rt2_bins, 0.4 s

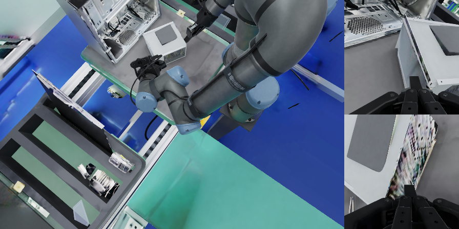R 382 127 167, 30 51 -81, -13 -81 -56, 0. L 445 302 167, 48 -67 -57, -63 -71 31, 0. Camera 100 626 1044, 15 -19 -97, -81 -58 -1

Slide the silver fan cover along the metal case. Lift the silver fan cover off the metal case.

0 124 126 131 129 130 126 255 129 124 128 127 129 129 255
